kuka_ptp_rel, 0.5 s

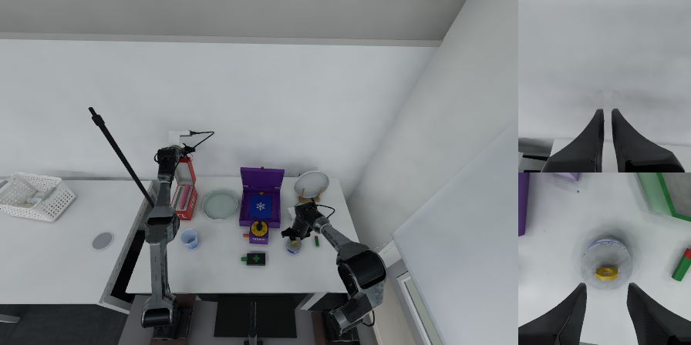R joints 23 97 -65 2 62 7, 282 -175 93, 0 0 -100, 24 -97 0, 36. L joints 5 140 -154 -1 51 -1, 657 362 255, 82 11 -56, 11 -99 -3, 6. Camera -96 -5 934, 66 -1 -75, 1 -100 2

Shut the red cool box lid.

R: GRIP(37.0)
L: PTP_REL {A1 0.36, A2 -11.68, A3 15.21, A4 0.30, A5 6.18, A6 -0.25}
L: GRIP(6.8)
